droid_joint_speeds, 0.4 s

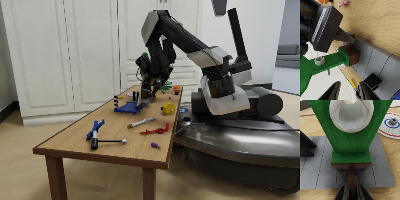R joints 51 131 -57 -18 -38 45, 301 -59 343, 49 -4 -87, -10 -100 0, 14. L joints -35 130 -36 -72 -17 128, 338 30 398, 44 -73 -52, -4 57 -82, 30. Camera 76 1048 600, 21 -95 -25, -98 -21 0

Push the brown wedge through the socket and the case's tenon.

[-0.03, 0.00, -0.05, 0.03, 0.02, -0.03, 1.00, 0.00, 0.00, 0.00, 0.00, 0.00, 0.00, 0.69]
